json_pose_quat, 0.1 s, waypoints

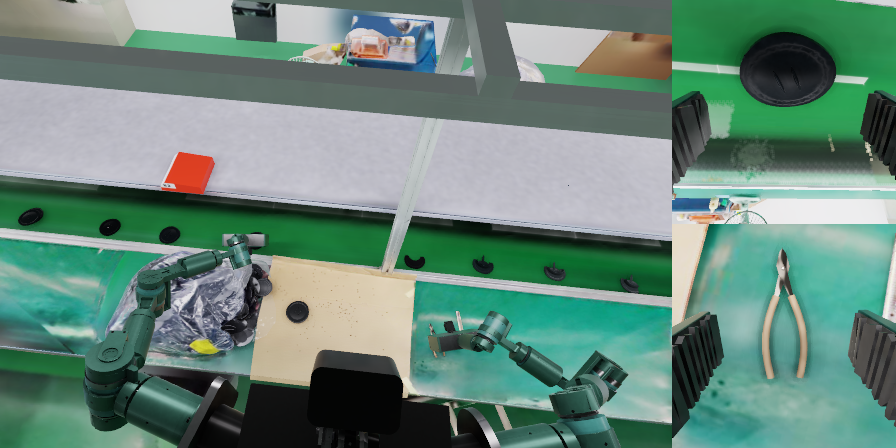R 350 -322 91, 34 9 -93, 26 -96 0, 63. L 659 398 70, 52 7 -85, -12 99 0, 79. Camera -87 26 1349, 56 4 -83, 11 -99 3
{"right": {"position": [0.350, -0.322, 0.091], "rotation": [0.024, -0.975, -0.131, -0.180], "gripper": 0.063}, "left": {"position": [0.659, 0.398, 0.070], "rotation": [0.273, -0.057, 0.960, 0.018], "gripper": 0.079}}

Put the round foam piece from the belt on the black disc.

{"right": {"position": [0.347, -0.322, 0.088], "rotation": [0.022, -0.975, -0.131, -0.176], "gripper": 0.062}, "left": {"position": [0.657, 0.396, 0.044], "rotation": [0.272, -0.057, 0.960, 0.016], "gripper": 0.080}}
